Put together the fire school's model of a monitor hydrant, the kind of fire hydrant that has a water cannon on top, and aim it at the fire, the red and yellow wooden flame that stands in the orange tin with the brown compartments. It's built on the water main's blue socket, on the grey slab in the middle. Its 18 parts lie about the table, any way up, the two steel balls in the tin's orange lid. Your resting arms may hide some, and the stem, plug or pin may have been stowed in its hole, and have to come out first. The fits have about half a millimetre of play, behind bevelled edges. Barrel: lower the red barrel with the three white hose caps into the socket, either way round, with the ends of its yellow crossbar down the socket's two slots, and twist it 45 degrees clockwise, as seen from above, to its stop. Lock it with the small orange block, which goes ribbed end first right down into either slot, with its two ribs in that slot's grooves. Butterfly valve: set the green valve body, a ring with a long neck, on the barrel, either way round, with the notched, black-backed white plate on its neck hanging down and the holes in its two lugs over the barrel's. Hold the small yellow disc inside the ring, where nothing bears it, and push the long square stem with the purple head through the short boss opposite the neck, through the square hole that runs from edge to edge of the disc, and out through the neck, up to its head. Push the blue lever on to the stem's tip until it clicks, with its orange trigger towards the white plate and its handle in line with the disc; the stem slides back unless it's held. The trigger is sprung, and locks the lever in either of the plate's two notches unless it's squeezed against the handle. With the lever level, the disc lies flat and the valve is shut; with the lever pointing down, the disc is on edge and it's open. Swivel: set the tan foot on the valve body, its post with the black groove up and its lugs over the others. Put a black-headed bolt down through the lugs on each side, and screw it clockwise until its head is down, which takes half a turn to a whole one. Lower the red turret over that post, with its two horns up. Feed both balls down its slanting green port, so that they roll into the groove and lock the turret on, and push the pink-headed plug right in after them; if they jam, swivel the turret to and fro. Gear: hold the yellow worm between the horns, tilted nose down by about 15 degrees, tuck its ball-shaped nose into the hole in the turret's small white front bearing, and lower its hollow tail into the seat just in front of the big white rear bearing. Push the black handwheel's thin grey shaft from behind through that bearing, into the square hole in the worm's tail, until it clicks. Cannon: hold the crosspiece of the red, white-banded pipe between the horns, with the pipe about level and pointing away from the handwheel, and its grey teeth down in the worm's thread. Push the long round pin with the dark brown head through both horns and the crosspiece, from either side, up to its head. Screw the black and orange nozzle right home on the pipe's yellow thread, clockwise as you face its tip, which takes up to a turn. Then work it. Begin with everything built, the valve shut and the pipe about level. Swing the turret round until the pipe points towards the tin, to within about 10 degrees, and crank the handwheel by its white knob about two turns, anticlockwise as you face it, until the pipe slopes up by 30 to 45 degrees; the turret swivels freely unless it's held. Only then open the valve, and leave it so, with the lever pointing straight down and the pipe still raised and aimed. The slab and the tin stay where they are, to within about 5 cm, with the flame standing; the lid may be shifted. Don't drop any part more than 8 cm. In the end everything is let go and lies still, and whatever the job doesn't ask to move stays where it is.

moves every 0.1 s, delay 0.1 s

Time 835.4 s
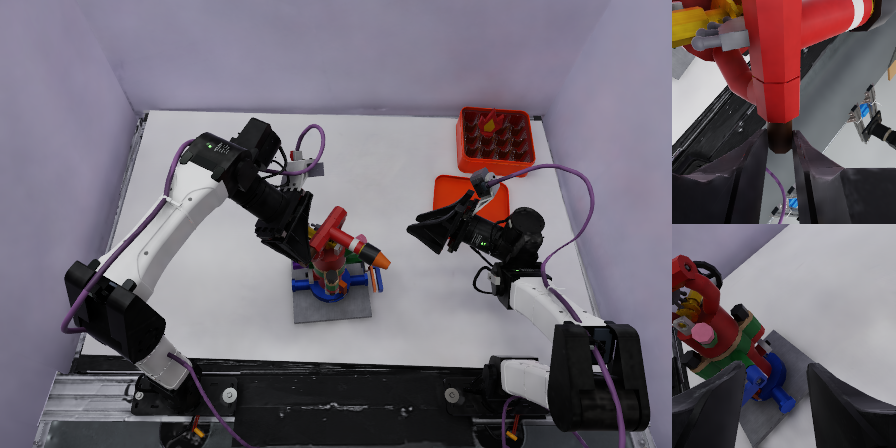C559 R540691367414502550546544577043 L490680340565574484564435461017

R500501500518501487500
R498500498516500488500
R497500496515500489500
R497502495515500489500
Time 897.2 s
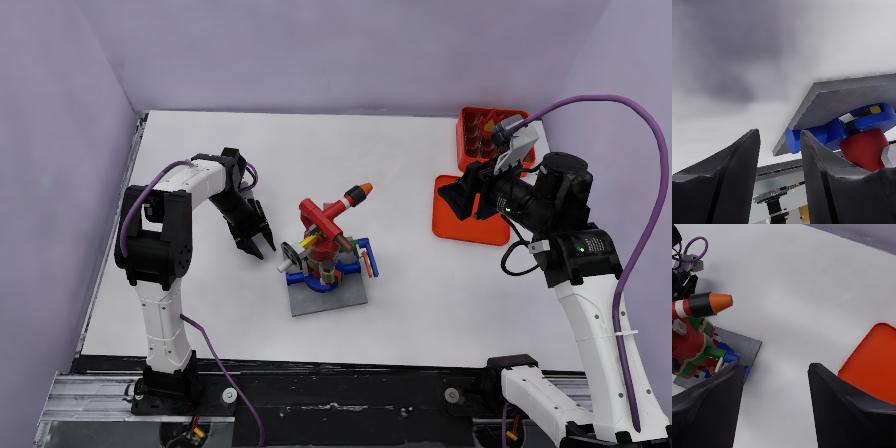C559 R552658367444532576582516555045 L463736371537592488585472545029

L498489503520525483500
L499487503522525483500
L499486504523524483500
L500487504524524483500
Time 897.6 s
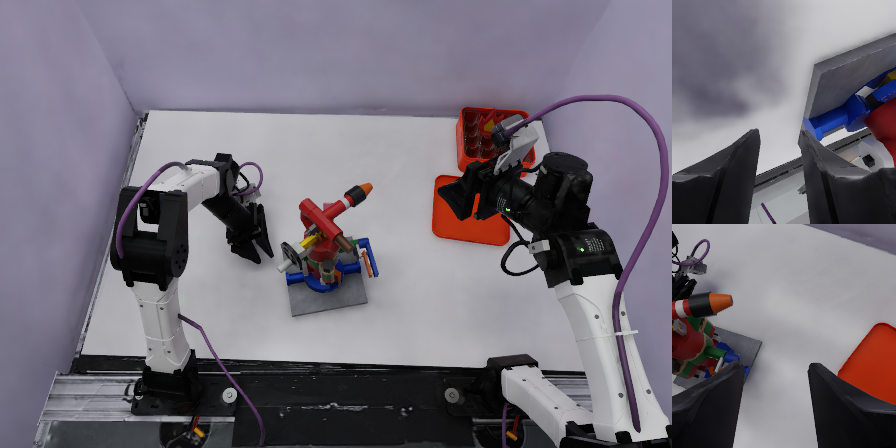C559 R552658367444532576582516555045 L462736368548587487587455520029

L500487505525523483500
L500489505526523483500
L501489505527522483500
L501488505527522483500
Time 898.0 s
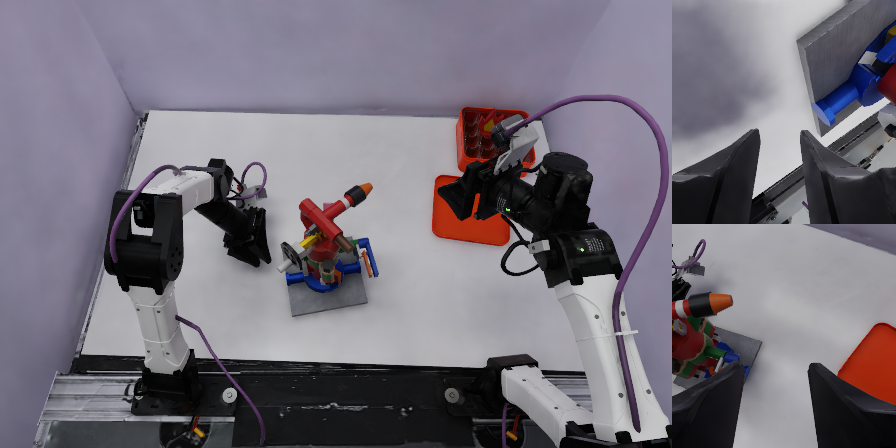C559 R552658367444532576582516555045 L462735365557581488581442495029

L502488506528521483500
L502488506529521483500
L502489505529520483500
L502489506530519483500
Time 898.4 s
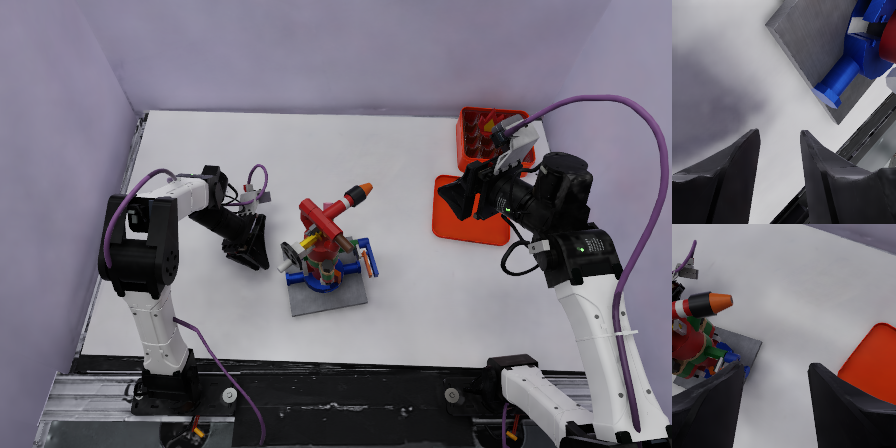C559 R552658367444532576582516555045 L462735362566575490570435471029

L503489506531518483500
L504489506532518483500
L504489507532517483500
L505489508533517483500
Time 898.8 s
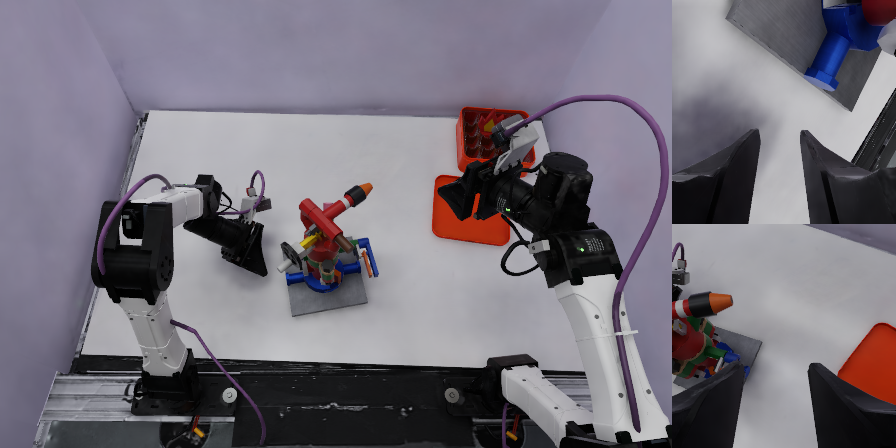C559 R552658367444532576582516555045 L462735359573567492554434448029

L505489508533516483500
L505489506534515483500
L506488509533513484500
L506487512532512485500
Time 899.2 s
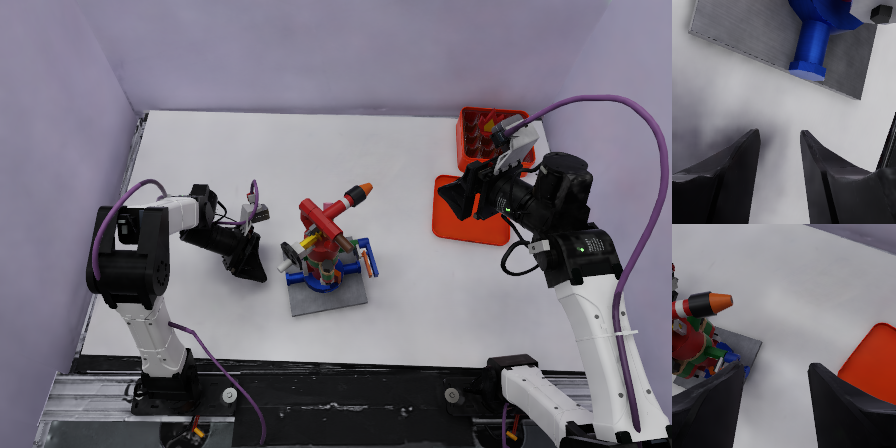C559 R552658367444532576582516555045 L463736356580559494538442428029

L507486516531511486500
L506486516530510487500
L506487512530509487500
L507488509531510486500
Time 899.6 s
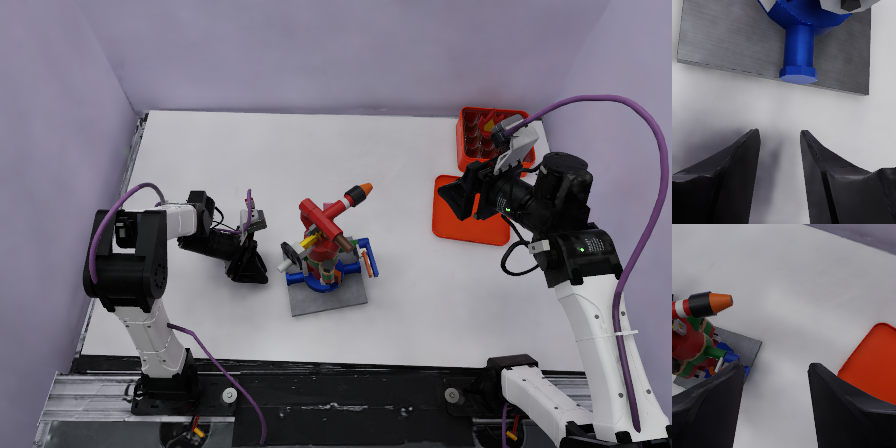C559 R552658367444532576582516555045 L464736356585553496526453416029

L508488507532510486500
L509488508533510486500
L509488508533509486500
L510488510532509486500
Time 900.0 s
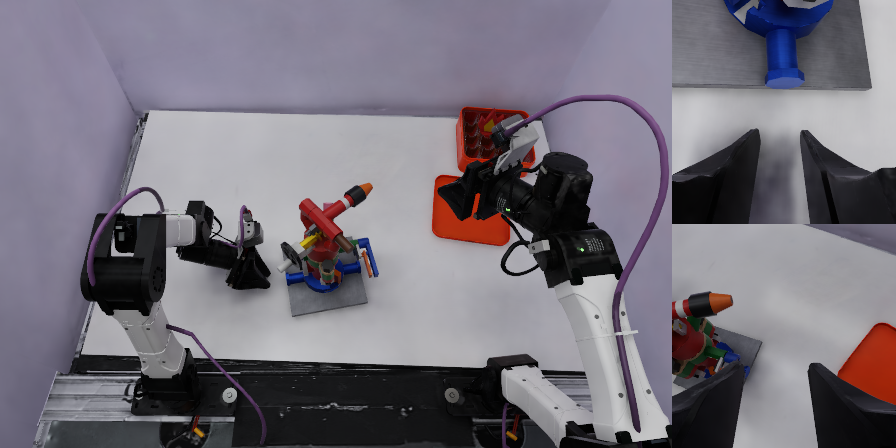C559 R552658367444532576582516555045 L466737354589545498513471405029

L508487512527507488500
L508488511522506490500
L508490509517505491500
L509493505514504492500
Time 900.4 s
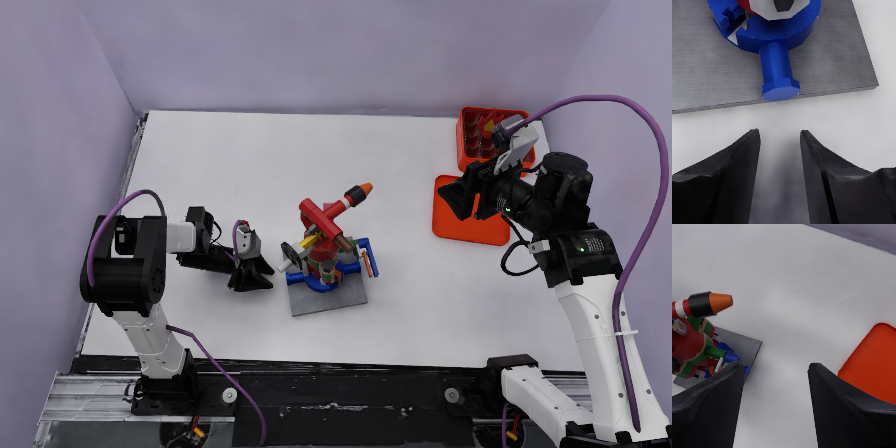C559 R552658367444532576582516555045 L468736354592539500505488401029

L508494504512504492500
L507494503509503493500
L506493505508503494500
L505494505506502495500
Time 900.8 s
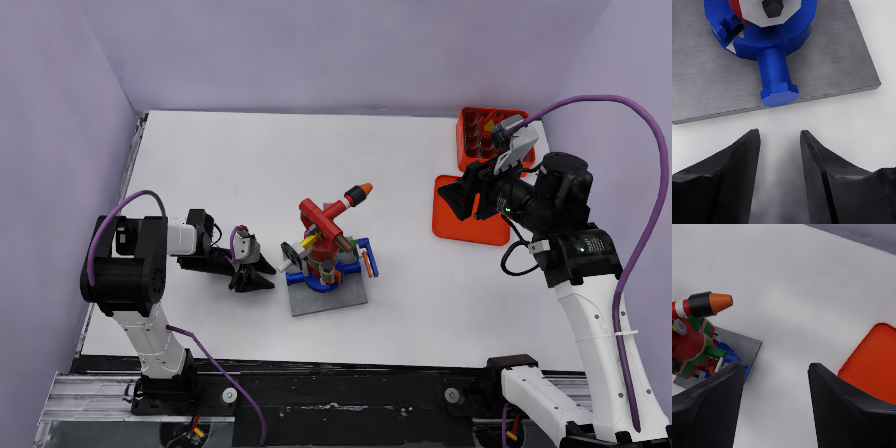C559 R552658367444532576582516555045 L469736354593536500502495400029

L505494505505501495500
L505494504505501495500
L504495504504501496500
L503497502502501497500
